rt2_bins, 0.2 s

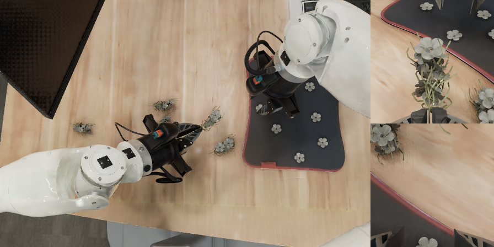R 353 -241 67, -17 39 -91, 91 41 0, 33. L 293 -99 73, 44 -63 -64, -82 -57 0, 4. Camera 120 -205 842, 24 16 -96, -1 -99 -17

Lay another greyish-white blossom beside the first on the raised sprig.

0 130 121 121 128 128 128 148 128 128 128 128 128 128 255
